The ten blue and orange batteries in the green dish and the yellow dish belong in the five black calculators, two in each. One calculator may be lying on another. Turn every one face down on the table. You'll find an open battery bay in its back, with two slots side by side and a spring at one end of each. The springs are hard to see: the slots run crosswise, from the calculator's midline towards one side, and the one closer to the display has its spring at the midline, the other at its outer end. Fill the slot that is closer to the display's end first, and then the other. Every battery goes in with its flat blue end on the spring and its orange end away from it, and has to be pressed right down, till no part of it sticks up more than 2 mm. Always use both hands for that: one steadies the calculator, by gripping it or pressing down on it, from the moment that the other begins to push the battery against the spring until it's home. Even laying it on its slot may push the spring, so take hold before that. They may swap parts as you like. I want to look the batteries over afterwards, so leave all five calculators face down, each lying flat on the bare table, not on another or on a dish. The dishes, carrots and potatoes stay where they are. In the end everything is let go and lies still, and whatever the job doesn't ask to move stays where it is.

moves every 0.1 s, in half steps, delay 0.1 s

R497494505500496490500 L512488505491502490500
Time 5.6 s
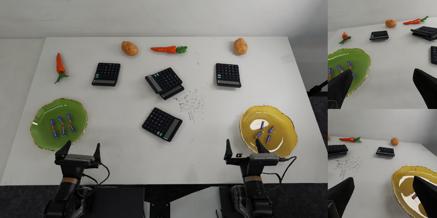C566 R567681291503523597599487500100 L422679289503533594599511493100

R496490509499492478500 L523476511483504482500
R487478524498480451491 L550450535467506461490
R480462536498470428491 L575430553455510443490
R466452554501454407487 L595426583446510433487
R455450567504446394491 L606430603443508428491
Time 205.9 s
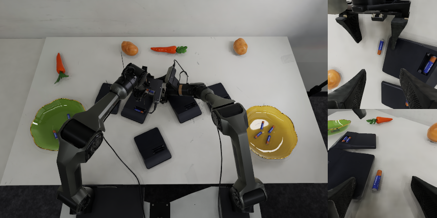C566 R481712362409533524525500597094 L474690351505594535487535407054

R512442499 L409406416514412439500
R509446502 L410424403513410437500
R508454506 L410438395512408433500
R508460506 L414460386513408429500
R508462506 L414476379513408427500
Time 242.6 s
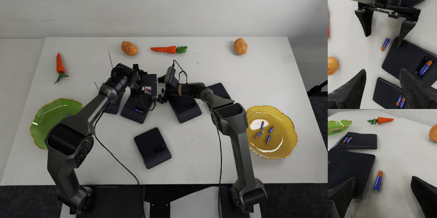C566 R480712362408532523525501597094 L475689354509593537496537407055

R496526499 L550582527491558537500
R495526497 L534558514493542529500
R498524499 L516530504496524517500
R500524498 L506510500497514511500
R500522498 L501502498498508507500
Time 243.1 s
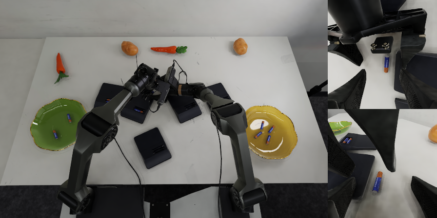C566 R480712363408531523525501597094 L483704358502595530461529413055

R499520496 L499500496498504507500
R499518496 L499500494498504507500
R501518496 L499502494498504507500
R501518496 L499502494499504504500
R501518496
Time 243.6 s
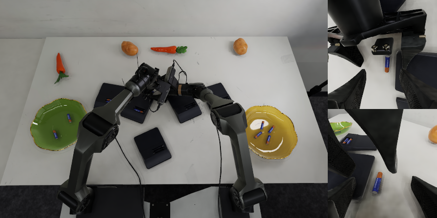C566 R480712363408530523525501597094 L483704358501595530458528413055

R501518496
R501516496
R501516496
R501518496 L490488494499492496500
R501518496 L483474490502484491500
R501516496 L462442479505464480500
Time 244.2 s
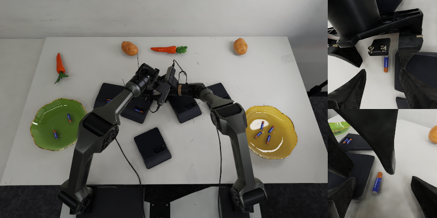C566 R480712363408530523525501597094 L483703357500596530458527413055

R501518496 L445414470509446469500
R501518496 L428392458514428455500
R501516496 L419384448515420447500
R501516496 L413392433516414442500
R501518496 L412402421515410438500
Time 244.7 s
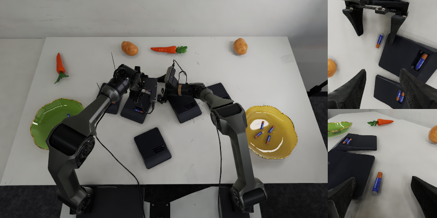C566 R480712363408530523525501597094 L470685348507593536500536407055

R501518496 L411420409515408435500
R501518496 L413434400516408432500
R501516496 L415454391515408430500
R501518496 L417468385517408428500
R501518496 L425488391515412428500
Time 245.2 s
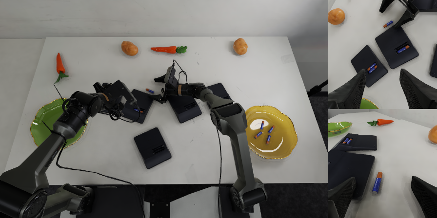C566 R480712363408530523525501597094 L450670328515584552566530431055

R501518496 L435500399515418430500
R501518496 L453504427513438445500
R501516496 L467504451510452456500
R501518496 L484498479508472473500
R501518496 L495494495506484484500
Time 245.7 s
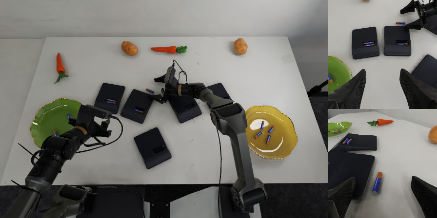C566 R480712363408530523525501597094 L437670310517575564595505470055

R501516496 L499490504506492490500
R501516496 L498490509506494492500
R501518496 L498492509507496494500
R501518496 L500492508507496494500
R501518496 L501492506505498497500
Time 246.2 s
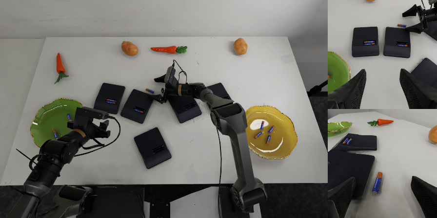C566 R480712363408530523525501597094 L437670309517573566597501474055

R501516496 L501494504
R501516496
R501518496
R501518496
R501518496 L508496515498508507500
R501518496 L515492527498516515500
R501516496 L534484560496538532500
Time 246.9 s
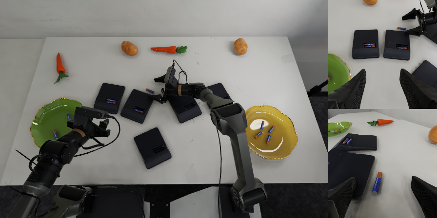C566 R480712363408530523525501597094 L437668310518571568596501474055

R501516496 L551482586491556548500
R501518496 L568492609489576563500
R501518496 L580504620488584569500
R501516496 L585524619489590571500
R501518496 L589540616488590569500
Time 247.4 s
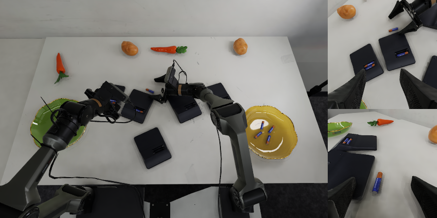C566 R480712363408530523525501597094 L451668330519581556573527437055

R501518496 L590564605488590567500
R501516496 L590578597487588565500
R501518496 L589594583486586561500
R501518496 L588604573486586559500
R501516496 L578606557487580555500
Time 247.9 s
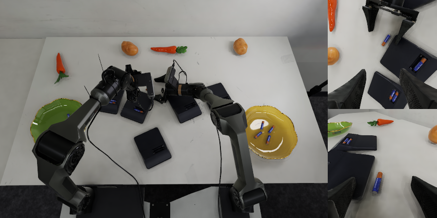C566 R480712363408530523525501597094 L473686352511592538501538408055

R501516496 L571606544487574549500
R501516496 L550582527489556538500
R501518496 L533560515493540529500
R501518496 L514532505494522518500
R501516496 L504512499497512511500
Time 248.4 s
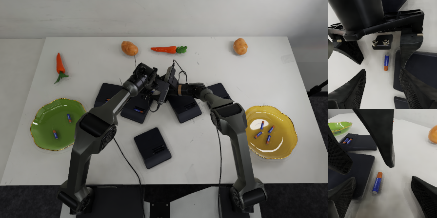C566 R480712363408530523525501597094 L483703358503595530461529413055

R501516496 L499502496498504507500
R501518496 L497500497498502507500
R501518496 L497500495498502507500
R501518496 L497502495497502505500
R501516496 L499502494
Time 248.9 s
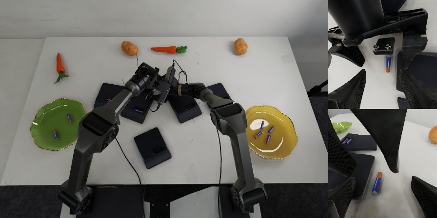C566 R480712363408530523525501597094 L483703358501595530458528414055

R501516496 L499502496
R501518496
R501518496
R501518496
R501518496
R499512496 L491486496503492495500
R499508496 L484474492504484491500
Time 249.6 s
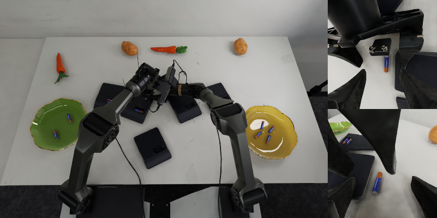C566 R480712363408530523525501597094 L483704358501596529458527413055

R501494496 L462442479505466480500
R503478495 L446416472511448468500
R507462496 L425394457514430455500
R511446495 L416388445516418449500
R514442497 L412396427515412443500
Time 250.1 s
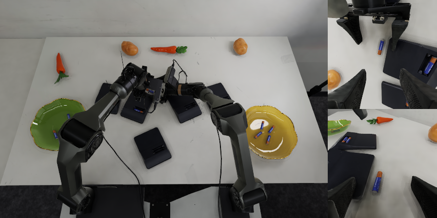C566 R480713362409533523525500597094 L474690352505594534487535407055

R512440497 L411406415514412439500
R509442504 L409426401513410435500
R508448506500502506500 L409438393514410433500
R506452509500502506500 L414460386513408429500
R506452509501502506500 L415474381513408427500
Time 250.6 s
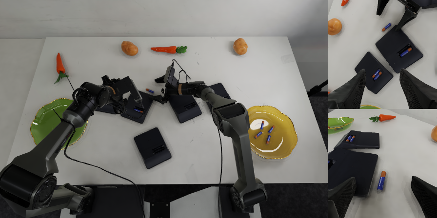C566 R481711360409536522523500597094 L454671333515586549554535423055

R506452509502504508500 L424494385513412429500
R506452509502504508500 L432506393512418433500
R506460509501502506500 L451512421511436446500
R503474505 L466512445510454458500
R500486500 L483506473508472473500
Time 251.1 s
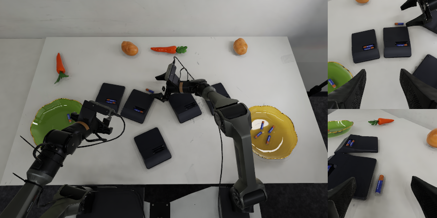C566 R482706362409535523525499597094 L439669312517575564594508466055

R498492499 L492502492506484484500
R495494497 L498498500504492491500
R498496499 L499498502504494493500
L499498502503496495500
L499498502503496495500
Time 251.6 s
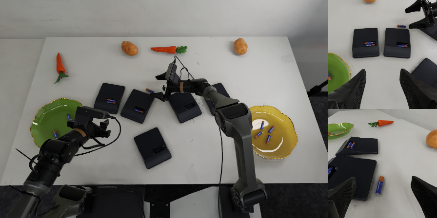C566 R482705362409534523524500597094 L437669309517573567596502473055

hold
hold
hold
hold
hold
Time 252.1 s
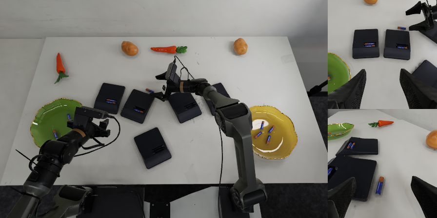C566 R482705362409534523524500597094 L437669310517572568597500475055

hold
R496508501 L508496515500508508500
R492516502 L515492527498518515500
R484530504 L534484562496538532500
R481548505 L553480588494558549500
R482558500 L571490610491576562500
R487558497 L580502620489586571500
R495552497 L586522621489592573500
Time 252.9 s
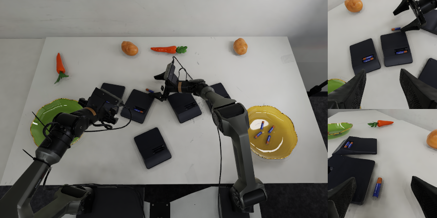C566 R480708363408532523524500597094 L447667325519578559583520447055

R500546500 L589540618489592571500
R502538500 L590564605488592567500
R501534498 L592576596487590565500
R501528498 L591592584486590561500
R501526498 L591602574486588559500
